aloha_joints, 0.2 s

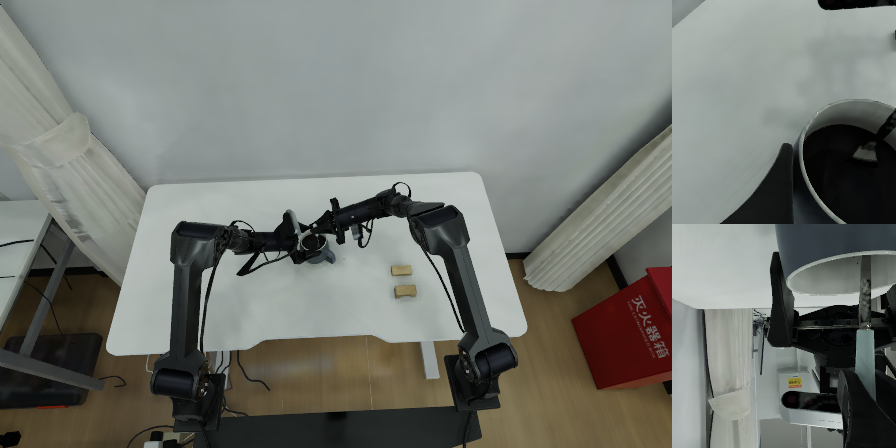R joints 16 148 -97 83 66 48, 411 34 156, -8 92 -38, -100 -7 3, 11. L joints -10 143 -73 77 -52 -26, 414 47 80, 23 -84 -49, -96 -27 2, 84. Camera -144 -4 1079, 52 -2 -85, -6 -100 -1
[-0.173, 2.494, -1.270, 1.340, -0.908, -0.454, 0.84, 0.278, 2.592, -1.692, 1.448, 1.150, 0.837, 0.11]

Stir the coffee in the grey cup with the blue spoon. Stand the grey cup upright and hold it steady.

[-0.179, 2.495, -1.273, 1.344, -0.909, -0.451, 0.70, 0.274, 2.587, -1.697, 1.451, 1.168, 0.837, 0.00]
